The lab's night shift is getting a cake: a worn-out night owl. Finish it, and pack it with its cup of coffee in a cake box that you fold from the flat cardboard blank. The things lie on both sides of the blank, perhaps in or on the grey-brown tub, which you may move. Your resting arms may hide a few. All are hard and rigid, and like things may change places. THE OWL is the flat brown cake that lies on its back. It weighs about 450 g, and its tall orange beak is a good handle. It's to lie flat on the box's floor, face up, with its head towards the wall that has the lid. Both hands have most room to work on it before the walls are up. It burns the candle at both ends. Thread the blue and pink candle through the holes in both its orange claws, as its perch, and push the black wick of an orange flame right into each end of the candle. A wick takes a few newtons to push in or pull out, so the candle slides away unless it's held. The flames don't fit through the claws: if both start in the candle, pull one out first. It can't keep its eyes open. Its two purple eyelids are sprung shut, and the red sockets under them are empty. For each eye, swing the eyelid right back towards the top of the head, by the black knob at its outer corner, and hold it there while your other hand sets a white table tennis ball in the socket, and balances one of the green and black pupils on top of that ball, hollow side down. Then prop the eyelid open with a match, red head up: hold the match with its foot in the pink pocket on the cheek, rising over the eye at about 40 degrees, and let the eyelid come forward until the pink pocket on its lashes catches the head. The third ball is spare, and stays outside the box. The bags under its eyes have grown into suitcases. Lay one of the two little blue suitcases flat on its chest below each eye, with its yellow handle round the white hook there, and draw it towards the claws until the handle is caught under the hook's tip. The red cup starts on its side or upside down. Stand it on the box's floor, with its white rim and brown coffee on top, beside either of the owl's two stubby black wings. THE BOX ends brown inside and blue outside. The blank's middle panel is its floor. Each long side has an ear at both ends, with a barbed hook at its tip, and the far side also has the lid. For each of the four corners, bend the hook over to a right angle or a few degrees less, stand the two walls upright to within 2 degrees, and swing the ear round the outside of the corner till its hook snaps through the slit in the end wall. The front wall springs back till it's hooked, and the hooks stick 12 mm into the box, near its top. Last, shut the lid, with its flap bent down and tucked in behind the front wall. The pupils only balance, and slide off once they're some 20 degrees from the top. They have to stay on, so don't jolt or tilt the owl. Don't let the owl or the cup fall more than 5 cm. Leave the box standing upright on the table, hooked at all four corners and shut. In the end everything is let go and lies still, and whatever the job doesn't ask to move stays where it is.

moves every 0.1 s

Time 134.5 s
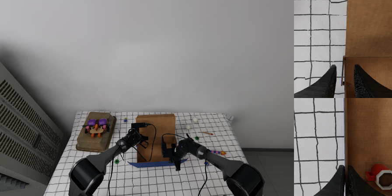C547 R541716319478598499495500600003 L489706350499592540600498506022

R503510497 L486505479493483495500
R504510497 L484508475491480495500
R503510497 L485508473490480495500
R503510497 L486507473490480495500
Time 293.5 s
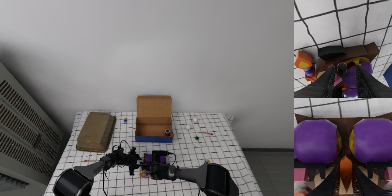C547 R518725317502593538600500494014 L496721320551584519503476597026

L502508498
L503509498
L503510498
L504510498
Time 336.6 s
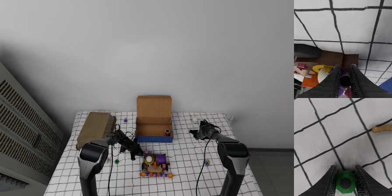C547 R600733369510594532593502463023 L498726334560579485505514599013

R499502497
R499502497
R499502497
R499502497
R499502497
R499501497
R499501497
R499502497
R499502498
R499502497
R499501498
R499501498
R499501497
R499501497
R499502498
R499502497
R499501497
R499501497
R499501498
R499502498
R499501497
R499502497
R499502497499500500520
R499501498499500500520
R499501498499500500512
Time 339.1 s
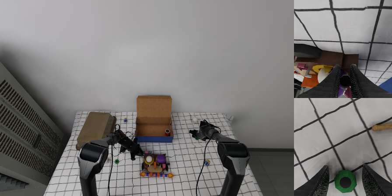C547 R600734369510594531593502463042 L498726334560579485505514599013

hold
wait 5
R498489495
R496477492
R495463486499500499500
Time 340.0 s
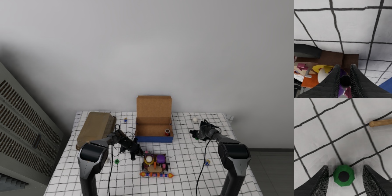C547 R600731367511595529593501462043 L498726334560579485505514599013

R494452483499500499500
R496464489
R498479494
R499491500
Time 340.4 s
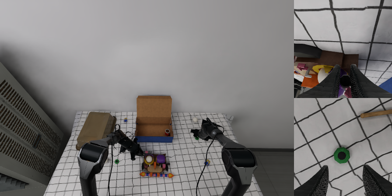C547 R599722362512596527592500461043 L498726334560579485505514599013

R499493503
R499493503502498500500
R499493503
R499493503
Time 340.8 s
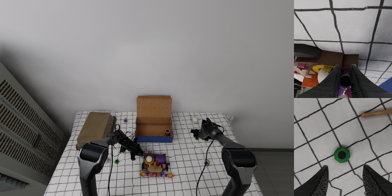C547 R599722362511596526593500462043 L498726334560579485505514599013

R499493503
R499493503
R499494503
R499494503
R499494503
R499494503
R499495503
R499494503
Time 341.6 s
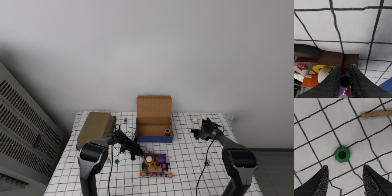C547 R599721362511596527593500462043 L498726334560579485505514599013

R499495503
R499496503
R500496503
R500496503
R500496503
R500496503
R500496503
R500496503
R500497502
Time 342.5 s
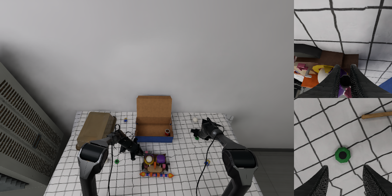C547 R599721363511595528593500463043 L498726334560579485505514599013

R500498502
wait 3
R500502502
R501505503501499500500
R502507504
R501509506501497500500
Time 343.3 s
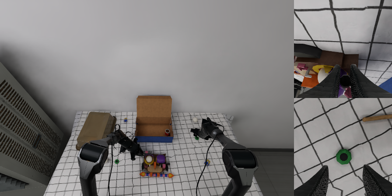C547 R598720364511595529593500464043 L498726334560579485505514599013

R501512506500497500500
R502512505
R503511505500498500500
R503511506501498500500
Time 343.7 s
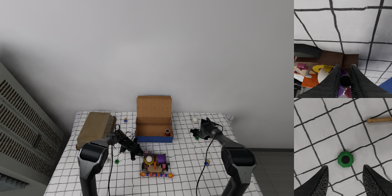C547 R598723365510595529595500468043 L498726334560579485505514599013

R503511506
R503511506501498500500
R503512505500498500500
R504511505
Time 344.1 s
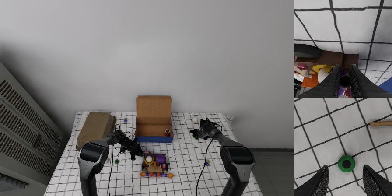C547 R598725366509595530595500470043 L498726334560579485505514599013

R504511505500498501500
R503512505501498501500
R503511505
R503512505500498500500
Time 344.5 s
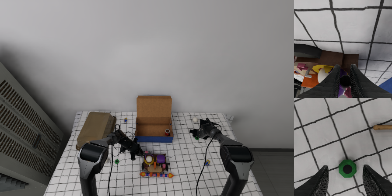C547 R598727367508595531596501473043 L498726334560579485505514599013

R503513503
R503512503
R503511502
R504512502
